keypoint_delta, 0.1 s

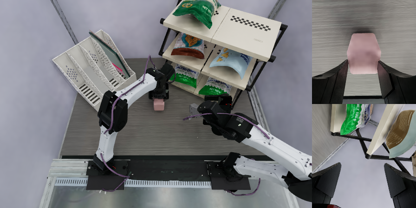R 286 655 361, 21 53 82, -4 -83 55, 86. L -4 812 486, 1 95 31, 100 -1 -1, 53. Camera 914, -2 87 49, 100 2 0

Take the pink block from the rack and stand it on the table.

R500500500 L503509502463501495545501496
